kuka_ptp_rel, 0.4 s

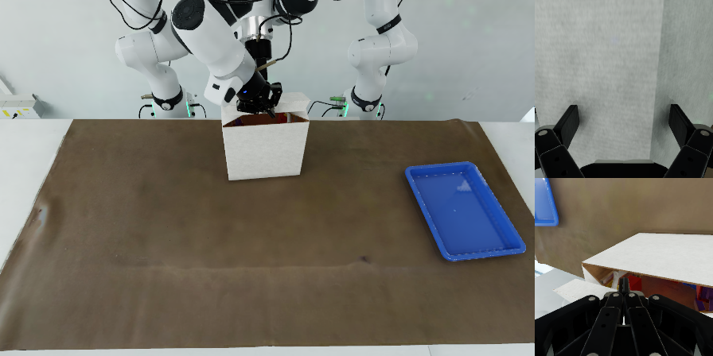R joints 18 -4 12 -107 32 107 20, 416 -8 294, -18 47 -86, 1 -88 -48, 0. L joints 6 -44 -68 -130 1 135 24, 326 -34 256, 71 6 -70, -70 -7 -71, 87. Camera 1041 -46 876, -58 3 -82, 2 100 2

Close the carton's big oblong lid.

R: PTP_REL {A1 0.02, A2 0.50, A3 -0.08, A4 0.43, A5 -0.05, A6 -0.22, A7 -0.36}
R: GRIP(0.0)
L: GRIP(87.6)
